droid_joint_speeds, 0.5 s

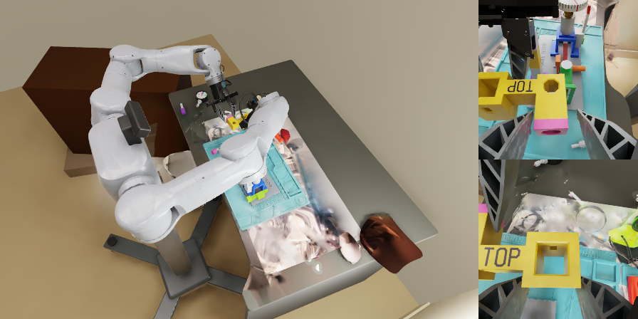R joints 6 -94 -32 -47 74 18 53, 482 173 165, -8 55 -83, 99 12 -1, 36. L joints 20 -20 -14 -90 -39 16 -71, 412 213 190, 5 -66 -75, -99 -11 2, 41. Camera 68 -577 1118, 26 51 -82, 89 -45 0

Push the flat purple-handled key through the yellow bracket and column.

[0.00, 0.00, 0.00, 0.00, 0.00, 0.00, 0.00, 0.76, -0.10, 0.17, 0.02, -0.09, 0.32, 0.03, -0.19, 0.50]
